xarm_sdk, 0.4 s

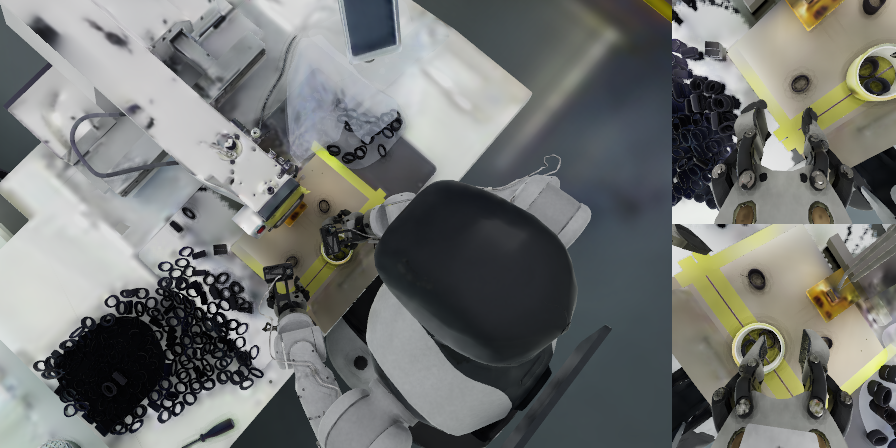R 306 -11 64, 49 52 -70, 81 -57 15, 46. L 305 163 74, 56 -30 -78, -59 -80 -12, 45. Camera 178 111 1313, 11 -12 -99, -75 -66 0
right.set_servo_cartesian([305.9, -10.6, 63.7, 167.7, -44.6, 63.7])
right.set_gripper_position(323)
left.set_servo_cartesian([305.0, 162.8, 73.6, -171.6, -38.3, -41.6])
left.set_gripper_position(321)

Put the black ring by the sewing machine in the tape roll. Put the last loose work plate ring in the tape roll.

right.set_servo_cartesian([341.8, -35.4, 58.9, 163.5, -49.9, 67.9])
right.set_gripper_position(364)
left.set_servo_cartesian([322.7, 132.8, 62.7, -170.4, -40.6, -49.7])
left.set_gripper_position(359)
